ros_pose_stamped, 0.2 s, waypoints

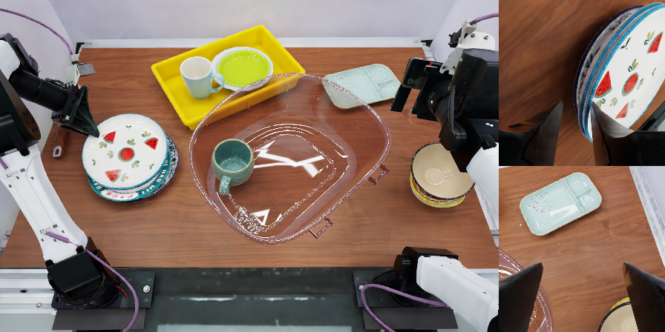R 335 -344 218, 89 -17 -42, -21 -98 -3, 87. L 370 400 61, 7 -62 -78, -37 -74 56, 29. Camera -122 4 722, 51 1 -86, 0 -100 -1
right_pose: {position: {x: 0.3350, y: -0.3438, z: 0.2184}, orientation: {x: 0.839, y: -0.094, z: 0.535, w: 0.044}}
right_gripper: {position: 0.0870}
left_pose: {position: {x: 0.3704, y: 0.4004, z: 0.0606}, orientation: {x: 0.929, y: -0.166, z: 0.095, w: 0.317}}
left_gripper: {position: 0.0292}

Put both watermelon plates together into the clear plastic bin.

right_pose: {position: {x: 0.3350, y: -0.3439, z: 0.2186}, orientation: {x: 0.838, y: -0.095, z: 0.535, w: 0.044}}
left_pose: {position: {x: 0.3585, y: 0.4033, z: 0.0630}, orientation: {x: 0.916, y: -0.157, z: 0.077, w: 0.360}}
left_gripper: {position: 0.0291}
